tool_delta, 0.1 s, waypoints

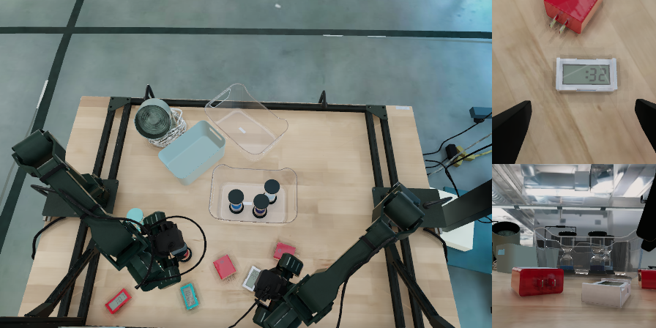R 64 953 78, -45 86 24, 46 0 89, 78. L -171 917 171, 49 85 18, -33 -1 94, 46. Camera 1014, 1 91 42, 100 -1 0

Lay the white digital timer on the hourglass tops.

R500500500500500500501 L481510476500500500454
